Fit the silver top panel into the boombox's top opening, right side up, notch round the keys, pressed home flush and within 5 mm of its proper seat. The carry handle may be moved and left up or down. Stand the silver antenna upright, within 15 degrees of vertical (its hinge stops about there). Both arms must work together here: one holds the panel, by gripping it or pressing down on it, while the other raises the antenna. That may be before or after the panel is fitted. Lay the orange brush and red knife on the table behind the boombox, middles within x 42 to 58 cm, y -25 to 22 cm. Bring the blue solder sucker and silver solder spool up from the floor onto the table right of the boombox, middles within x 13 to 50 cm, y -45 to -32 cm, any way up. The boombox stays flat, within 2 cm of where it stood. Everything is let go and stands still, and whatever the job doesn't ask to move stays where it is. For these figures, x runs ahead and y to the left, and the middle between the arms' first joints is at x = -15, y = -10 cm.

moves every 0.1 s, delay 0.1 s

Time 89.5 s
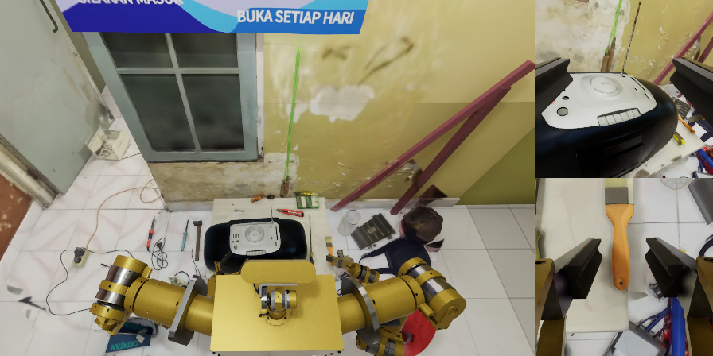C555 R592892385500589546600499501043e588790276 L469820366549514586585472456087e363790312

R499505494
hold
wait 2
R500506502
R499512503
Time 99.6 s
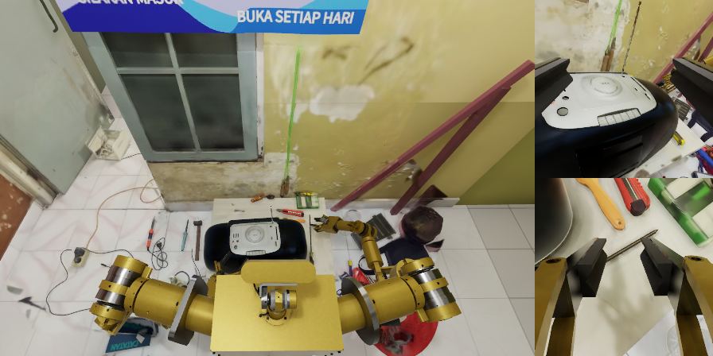C555 R570886435463581545563487576033e617795326 L469820366549514586585472456087e363790312

R570525462489536506500e485509455
R579526455489536504500e486506456
R582525447490534502500e488504459
R582522443491532500500e489502462
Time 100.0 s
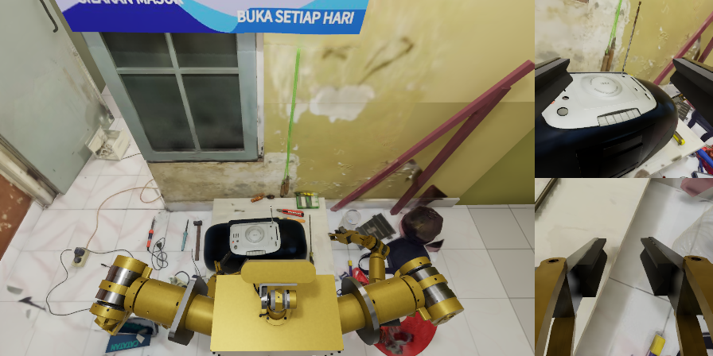C555 R600895421481585548594501534033e611799309 L469820366549514586585472456087e363790312

R575519441491528498500e491500467
R565514446493523497500e493499473
R548508457495517498500e494499479
R528505472497510499500e496499488
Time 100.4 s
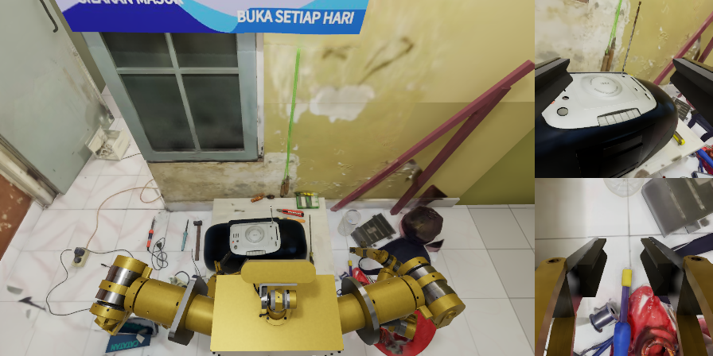C555 R629901400501591543600501497033e608799297 L469820366549514586585472456087e363790312

R511502489499504499500e498499495
R502501497
hold
hold
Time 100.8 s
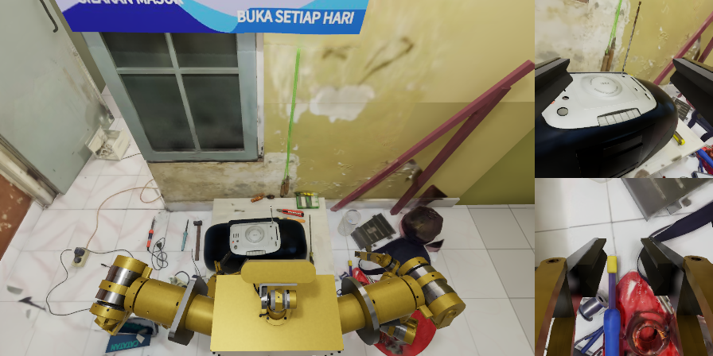C555 R634902395504591541600500490033e608798294 L469820366549514586585472456087e363790312

hold
R497504501e503500500
R489513505501499502500e507500501
R481525506502498503500e513501503
R478535503501499503500e518501503
R479542494e522500504
